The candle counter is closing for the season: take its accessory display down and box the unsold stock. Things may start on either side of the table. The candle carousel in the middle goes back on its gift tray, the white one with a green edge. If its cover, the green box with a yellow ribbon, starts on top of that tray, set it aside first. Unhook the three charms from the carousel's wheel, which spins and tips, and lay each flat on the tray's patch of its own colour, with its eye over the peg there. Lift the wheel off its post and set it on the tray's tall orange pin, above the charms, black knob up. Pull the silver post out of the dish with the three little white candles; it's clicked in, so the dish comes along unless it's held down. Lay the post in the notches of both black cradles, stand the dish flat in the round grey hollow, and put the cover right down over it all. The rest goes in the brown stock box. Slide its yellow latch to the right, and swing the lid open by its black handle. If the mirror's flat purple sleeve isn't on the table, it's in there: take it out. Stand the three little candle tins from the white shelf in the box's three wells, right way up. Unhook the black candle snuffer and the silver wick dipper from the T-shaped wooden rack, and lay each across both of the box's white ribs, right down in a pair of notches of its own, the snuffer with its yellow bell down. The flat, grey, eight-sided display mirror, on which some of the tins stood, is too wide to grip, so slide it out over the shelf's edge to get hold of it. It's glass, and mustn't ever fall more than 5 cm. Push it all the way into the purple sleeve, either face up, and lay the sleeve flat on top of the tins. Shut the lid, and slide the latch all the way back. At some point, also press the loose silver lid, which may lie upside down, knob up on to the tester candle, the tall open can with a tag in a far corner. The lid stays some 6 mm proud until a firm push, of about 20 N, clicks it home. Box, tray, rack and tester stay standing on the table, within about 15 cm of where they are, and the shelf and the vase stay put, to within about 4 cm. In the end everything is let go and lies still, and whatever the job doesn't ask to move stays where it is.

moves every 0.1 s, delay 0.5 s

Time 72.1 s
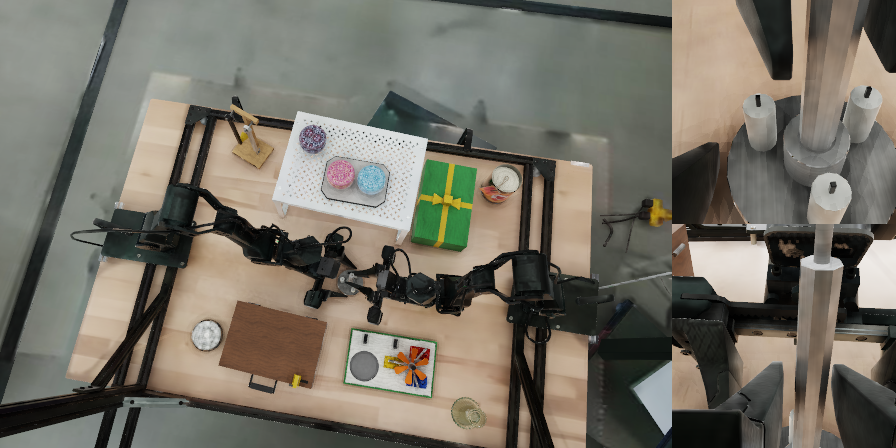C574 R512769295406524523524502597011 L515784294581552475470501405065

hold
R500495500
R501492500
R500488500
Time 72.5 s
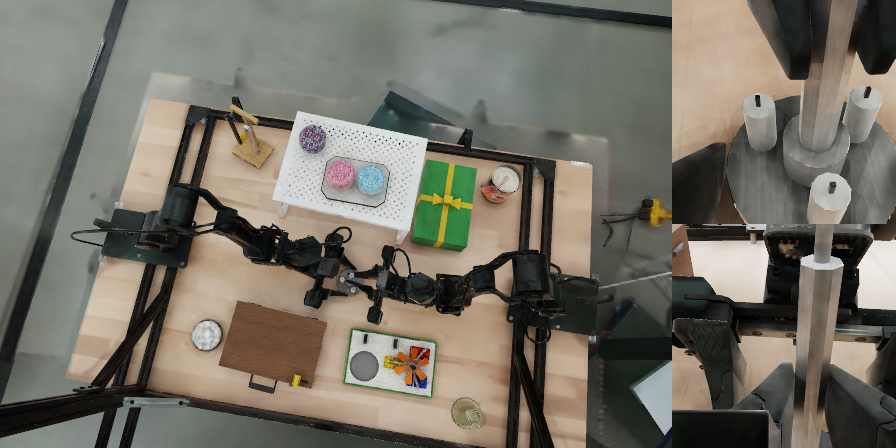C574 R512769295406524523524502597011 L515784294581552475470501405065

R500487500
R499489500
R499492500
R500494500
R500492500
R500493500
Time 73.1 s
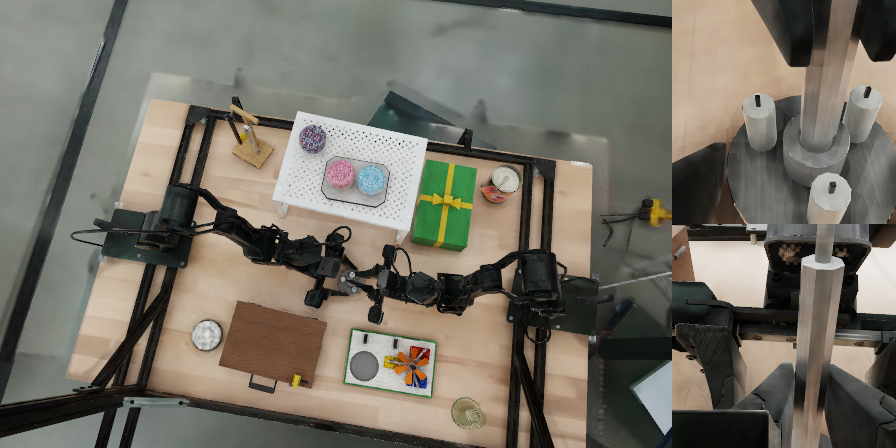C574 R512765295406525523524502597011 L515784294581552475470501405065

R500494501
R500495500
R500495500
R500496500
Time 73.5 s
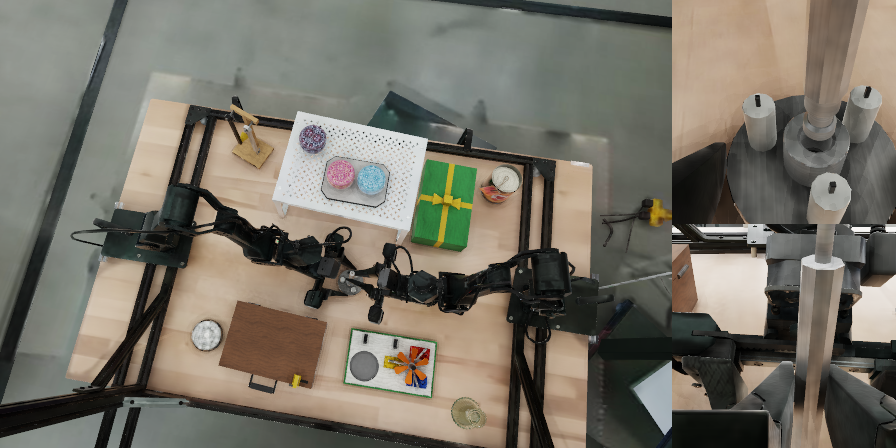C574 R512762295406525523524502597011 L515784294581552475470501405065

R500498500
hold
hold
hold
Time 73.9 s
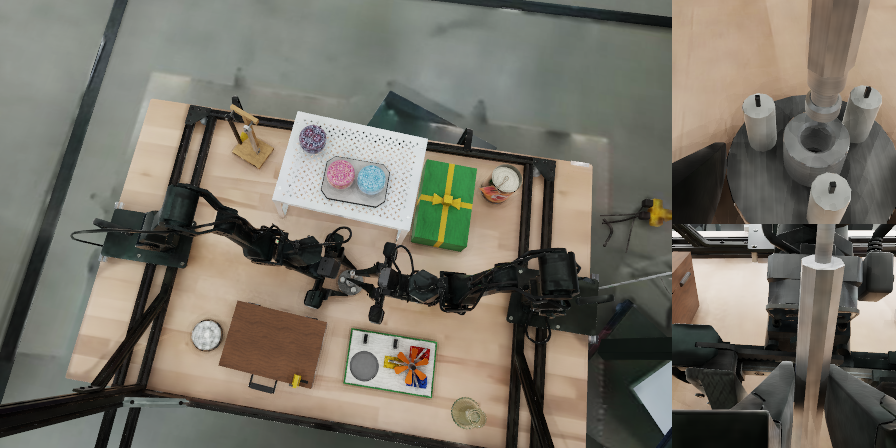C574 R512760295406525523524502597011 L515784294581552475470501405065

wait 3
R503500494498500492490 L500500500500500500516
R506501488497499484490 L500500500500500500516
R508503484496499480490 L500500500500500500512
R508501484495499481490
R508501484495499481490
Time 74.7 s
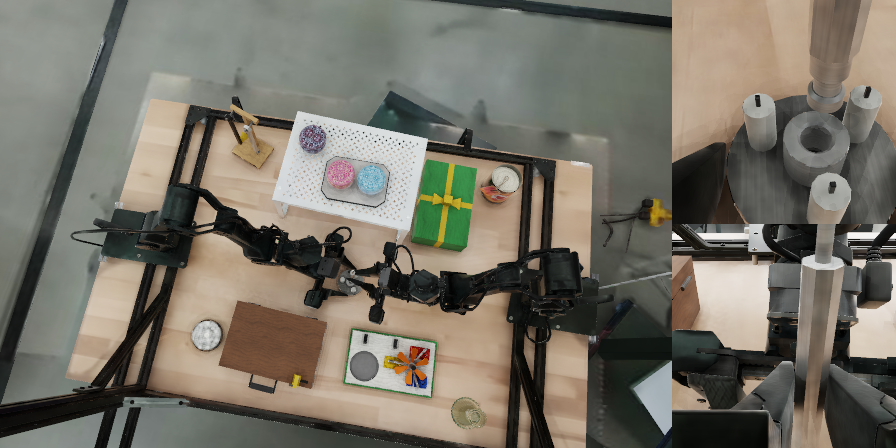C574 R512760295406524522524502597011 L515784294581552475470501405065

R508502484496499481490
R508503485496499481490
R509504484496499481490
R507504486496499483490 L488491504
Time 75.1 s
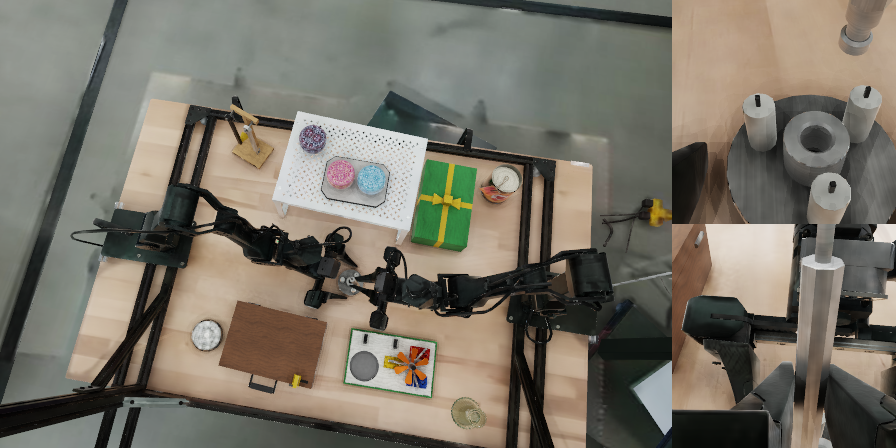C574 R515760289414547520523501597011 L515784294581552475470501405079

R506504488497500486490 L477482507501500501500
R506504490497500487490 L472478509
R504503494498500492491 L482487505
R504503493498499492491 L484484504501499503500
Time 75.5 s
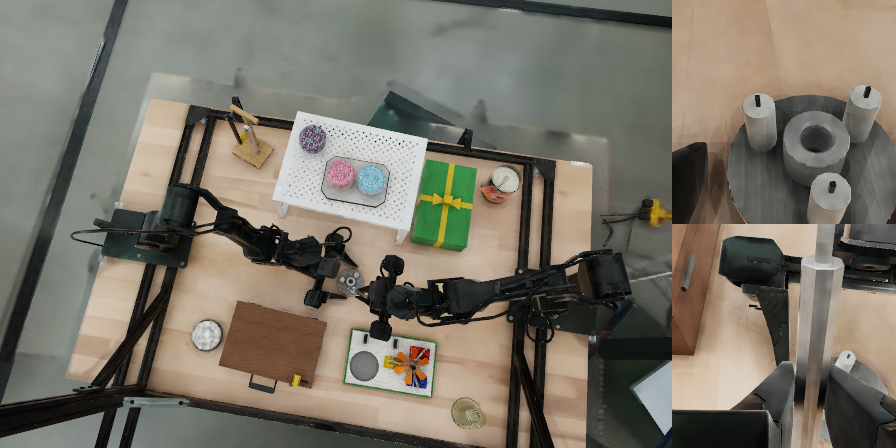C574 R518761284428567516522499598011 L515784294581552475470501405079

R505504491497499490490 L479479506501498506500
R505503489497499488490 L475474506501498507500
R503503493498500492490 L484484504501499504500
R504503494498500492490 L484484504501499504500
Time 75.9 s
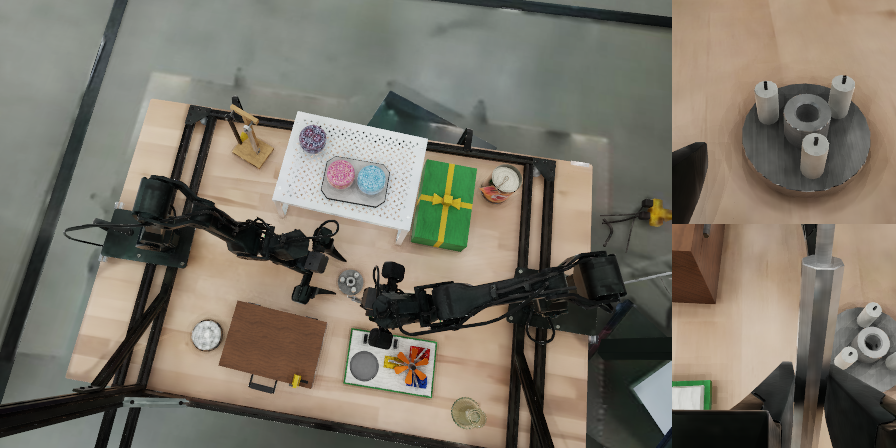C574 R521762279442580513521499598011 L507778296581553476471501404079

R505504492498500490490 L479478505501499505500
R506505490498499487490 L474474507502498507500
R503503493498499492491 L484484504501499505500
R503502493498500492490 L484483504501498504500
